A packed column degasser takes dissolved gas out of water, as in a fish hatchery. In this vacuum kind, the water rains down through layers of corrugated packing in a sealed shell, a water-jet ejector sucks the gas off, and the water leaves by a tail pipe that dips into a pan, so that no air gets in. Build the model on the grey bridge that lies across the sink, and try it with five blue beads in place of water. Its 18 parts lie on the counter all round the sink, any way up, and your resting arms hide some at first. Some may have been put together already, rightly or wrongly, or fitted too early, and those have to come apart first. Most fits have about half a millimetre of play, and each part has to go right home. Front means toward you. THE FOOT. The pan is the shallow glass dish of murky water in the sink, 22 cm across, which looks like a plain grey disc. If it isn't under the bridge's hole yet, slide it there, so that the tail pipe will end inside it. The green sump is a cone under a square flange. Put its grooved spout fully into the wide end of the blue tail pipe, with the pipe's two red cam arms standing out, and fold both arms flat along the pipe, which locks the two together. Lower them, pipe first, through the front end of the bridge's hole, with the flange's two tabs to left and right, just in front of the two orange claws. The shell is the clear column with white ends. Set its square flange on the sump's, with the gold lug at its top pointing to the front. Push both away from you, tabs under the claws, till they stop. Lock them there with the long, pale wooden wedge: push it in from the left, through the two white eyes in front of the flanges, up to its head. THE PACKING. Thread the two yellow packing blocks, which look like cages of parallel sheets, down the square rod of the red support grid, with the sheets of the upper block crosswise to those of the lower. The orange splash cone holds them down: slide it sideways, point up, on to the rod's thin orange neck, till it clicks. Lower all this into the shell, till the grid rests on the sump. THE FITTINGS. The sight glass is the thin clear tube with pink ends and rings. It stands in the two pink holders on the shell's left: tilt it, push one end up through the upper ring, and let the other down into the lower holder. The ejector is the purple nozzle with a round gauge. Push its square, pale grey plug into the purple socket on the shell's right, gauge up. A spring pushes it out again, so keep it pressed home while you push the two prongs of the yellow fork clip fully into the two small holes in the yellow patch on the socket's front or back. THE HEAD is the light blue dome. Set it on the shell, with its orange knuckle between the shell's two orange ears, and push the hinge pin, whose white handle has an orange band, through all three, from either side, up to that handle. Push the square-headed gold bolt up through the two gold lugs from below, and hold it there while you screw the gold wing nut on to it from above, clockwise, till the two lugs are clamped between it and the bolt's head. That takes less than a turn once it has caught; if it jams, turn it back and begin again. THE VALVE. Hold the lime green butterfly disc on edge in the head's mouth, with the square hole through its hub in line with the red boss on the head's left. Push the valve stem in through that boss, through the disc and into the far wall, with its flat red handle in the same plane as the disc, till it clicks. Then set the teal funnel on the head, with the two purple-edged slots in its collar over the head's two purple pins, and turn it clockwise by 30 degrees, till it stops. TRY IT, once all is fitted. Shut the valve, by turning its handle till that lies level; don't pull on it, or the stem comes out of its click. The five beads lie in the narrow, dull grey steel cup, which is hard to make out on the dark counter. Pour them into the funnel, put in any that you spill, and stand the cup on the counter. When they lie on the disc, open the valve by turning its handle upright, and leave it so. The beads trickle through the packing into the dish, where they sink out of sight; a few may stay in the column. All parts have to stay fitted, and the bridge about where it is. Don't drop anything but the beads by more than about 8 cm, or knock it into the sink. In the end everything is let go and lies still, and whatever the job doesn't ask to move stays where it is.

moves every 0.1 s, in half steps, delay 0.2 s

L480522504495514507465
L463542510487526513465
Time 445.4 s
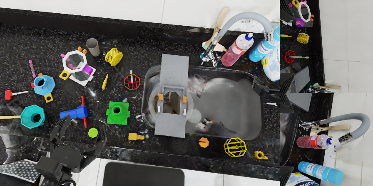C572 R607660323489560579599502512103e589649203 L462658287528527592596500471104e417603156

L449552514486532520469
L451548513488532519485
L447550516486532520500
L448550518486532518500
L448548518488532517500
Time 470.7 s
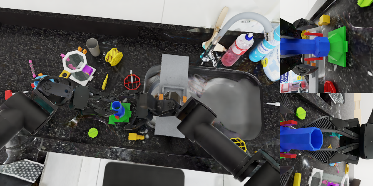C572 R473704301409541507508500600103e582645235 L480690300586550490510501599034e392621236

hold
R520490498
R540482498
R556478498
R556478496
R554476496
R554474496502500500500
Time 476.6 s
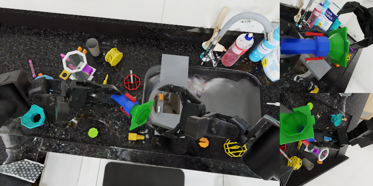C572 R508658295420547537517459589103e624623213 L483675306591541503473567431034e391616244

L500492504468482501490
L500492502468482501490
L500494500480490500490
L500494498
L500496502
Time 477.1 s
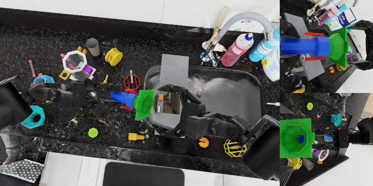C572 R508658295420547537517459589103e624623213 L483675306590543505485543411034e388611242

L500494504
L500494504
L500494504
L498496504
L498496504
L498496502
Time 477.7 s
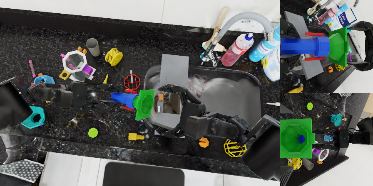C572 R508658295420547537517459589103e624623213 L483674306590543505485542410034e387611241

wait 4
R488510505502498502500
R479518508502496504500
R482516504
R485510506500498502500
R481508508
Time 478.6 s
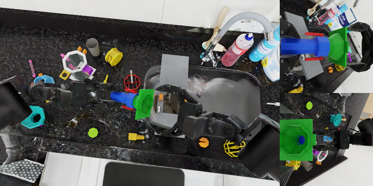C572 R506660296419546536516458589103e622625214 L483674306590543505485542411034e387610241

R481508508
R488506505
R490506505
R488506505
R487506505
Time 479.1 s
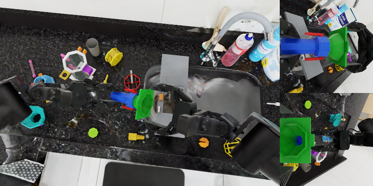C572 R503662297418545536516458589103e620627215 L483674306590543505485542411034e387610241

R487508507
R488506505
R494502503
hold
hold
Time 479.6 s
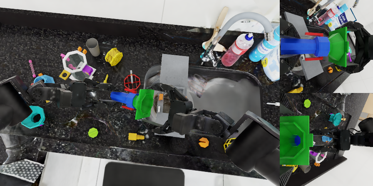C572 R501664298418545536516458589103e617630217 L483674306590543505485542411034e387610241

hold
R498500502500500500477
R498500500500500500477
R500502500500500500481
R500502498500500500486
R500500498500500500486
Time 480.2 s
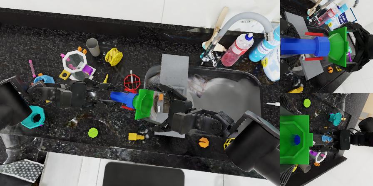C572 R501663299418545536516458589096e617630217 L483674306590543505485542411034e387610241

R500500500500500500486
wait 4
L500500500500500500515
L500500500500500500515
L500502500500500500512
L500502500500500500505
hold
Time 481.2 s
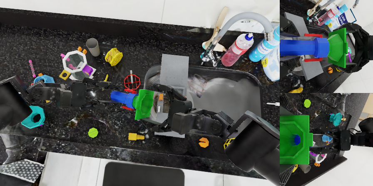C572 R500664299418545536516458589096e617630217 L483674306590542505485542411044e387610241

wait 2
L486494498
L472488497
L464488498
L476496499
L482496498
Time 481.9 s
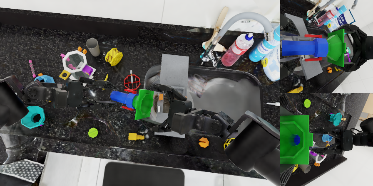C572 R500664299418545536516458589096e617630217 L481672306591542505486543411047e386609241

L482494498
L480494498
L482496498
L482496498
L482496500
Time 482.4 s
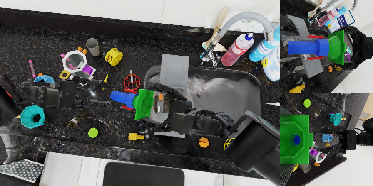C572 R501664299418545536516458589096e617630217 L477670306591542505486543411047e385606240

L484496500
L490498499
L494502499
L496502498
hold
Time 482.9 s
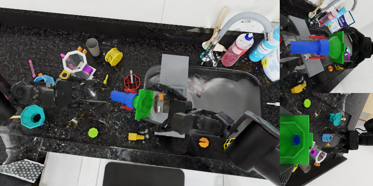C572 R501664299418545536516458589096e617630217 L474669306591542505486543411047e384605240

hold
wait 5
R516506502493502487490 L492514505496486498540
R535512506485504471490 L485526512490470497540
R544506513484506467490 L480540504483466496540
R540502516484506467490 L482542500483466496528
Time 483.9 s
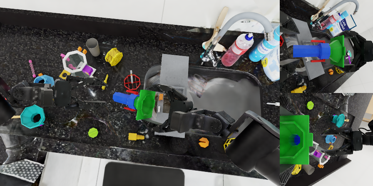C572 R503666299422552535514461591096e617629219 L472670308590541512493541409065e383604239

R538504512482506468490 L482544502483464496517
R536502514484506467490 L482540500483466496508
R538506516484504467490 L482542500483466496500
R538508518484504465490 L482540502485466496500
R541514522484506465490 L484540500485466496500
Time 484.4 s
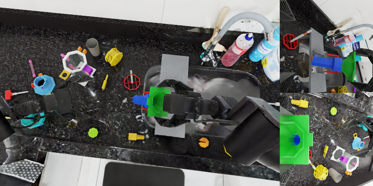C572 R514669301442576528511473596096e615626232 L468678311585540533522531407102e381601235

R541516522484506465490 L484540502483466496500
R543522522482506466490 L484540502483466496500
R543526524482506466490 L482538504485466496500
R545530525484506463490 L483540506485466494500
R547534525484506463490 L483540508485464494500
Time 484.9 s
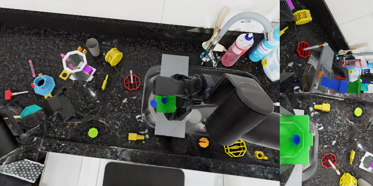C572 R525675304471595514509488599096e607616253 L462687315571542557555517418102e381601232

R545542523484506465490 L479540514485464494500
R543552522484506467490 L476540519485466494500
R526552513490504481490 L467538530487470495500
R511546507497502492490 L460536539489472495500
R504540500 L464526540492478497500
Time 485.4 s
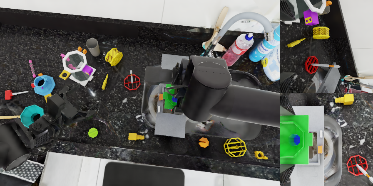C572 R535686309498600501512499599096e597607266 L454696320553547571579505438102e382606231

R501540494 L464516544496488498500
R502540498 L457510553500494498500e510522497
R502542496 L450510560500494500500e512526499
R502528496 L468510536
R502528496 L469510533
